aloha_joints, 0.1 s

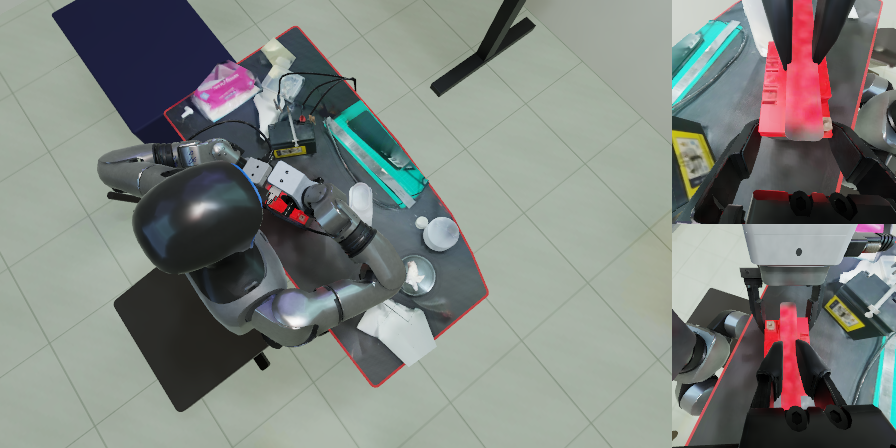R joints -78 -27 55 -30 48 67 36, 144 91 124, -27 62 -74, 92 39 -1, 13. L joints 36 57 12 -46 -22 21 -44, 129 125 71, 30 -70 -65, -92 -40 0, 65. Camera 70 -182 905, 15 19 -97, 78 -62 0
[0.620, 1.002, 0.212, -0.802, -0.378, 0.358, -0.775, 0.80, -1.358, -0.478, 0.963, -0.520, 0.846, 1.168, 0.620, 0.16]

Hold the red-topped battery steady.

[0.620, 1.003, 0.212, -0.803, -0.378, 0.358, -0.774, 0.58, -1.355, -0.480, 0.971, -0.520, 0.838, 1.161, 0.620, 0.00]
